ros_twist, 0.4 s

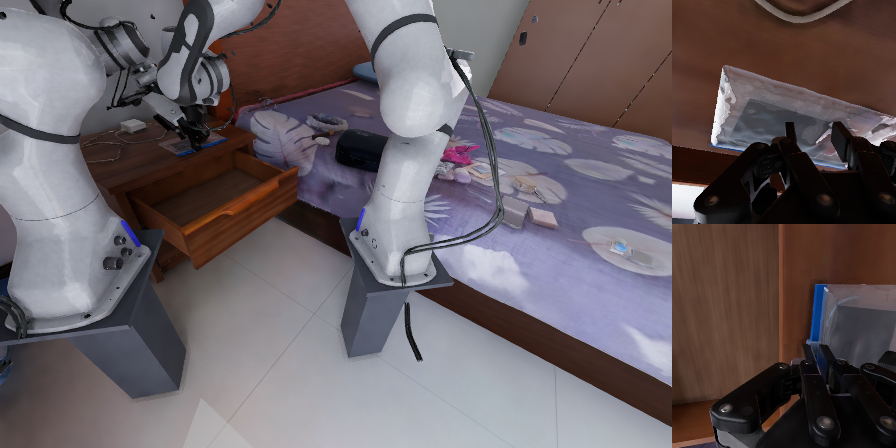R 504 200 372, 17 10 -98, 71 68 19, 12. L 586 241 380, -20 -42 -88, 90 -43 0, 42. Camera -445 -26 814, 73 -24 -64, -22 -97 11

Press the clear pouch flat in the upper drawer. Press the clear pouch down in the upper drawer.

right_twist: {linear: {x: -0.043, y: 0.041, z: 0.000}, angular: {x: 0.00, y: 0.00, z: 0.00}}
right_gripper: {position: 0.000}
left_twist: {linear: {x: -0.001, y: -0.001, z: 0.000}, angular: {x: 0.00, y: 0.00, z: 0.00}}
left_gripper: {position: 0.042}
